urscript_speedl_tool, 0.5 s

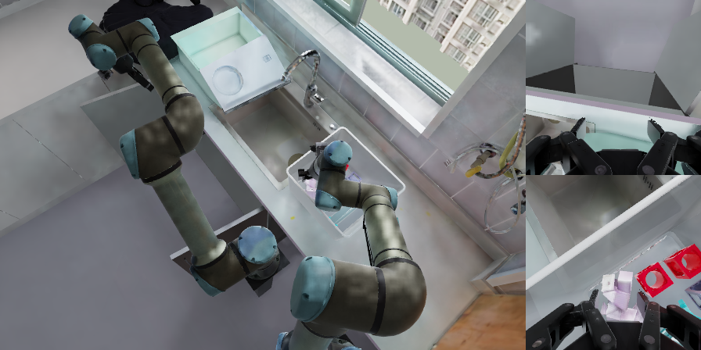R 182 1135 517, -10 98 20, 99 9 7, 60. L -450 1030 874, 37 93 6, -63 20 75, 88. Camera 1928, 0 91 42, 100 0 0

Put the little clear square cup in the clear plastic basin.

speedl(in_tool([-0.005, 0.024, -0.027, -0.01, 0.01, 0.00]), a=5) # right
rq_move(81) # right
speedl(in_tool([0.000, 0.000, 0.000, 0.00, 0.00, 0.00]), a=5) # left
rq_move(0) # left
